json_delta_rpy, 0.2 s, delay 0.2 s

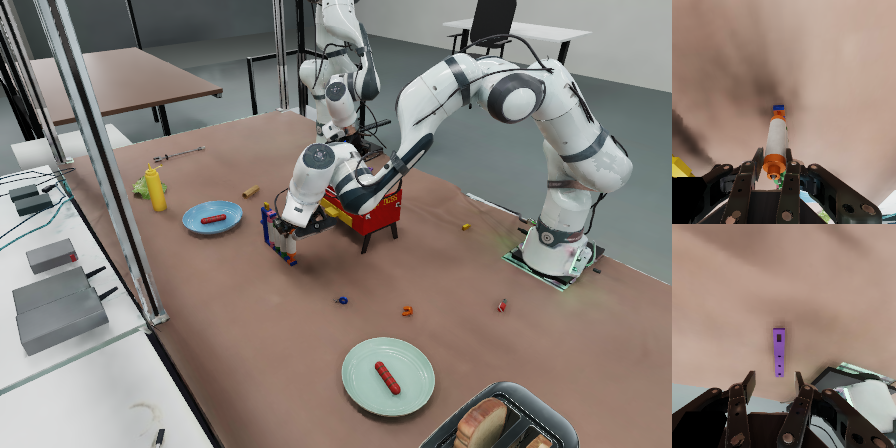R 94 -233 109, -46 -19 -87, 38 -92 0, 53. L 589 40 117, -6 -50 -87, 99 -11 -1, 28. Camera 1126 908 806, -53 -65 -55, -78 63 0

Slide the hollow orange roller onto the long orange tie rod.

{"right": {"grip": 0.62}, "left": {"position": {"x": 0.0, "y": 0.0, "z": -2.0}, "grip": 0.00}}
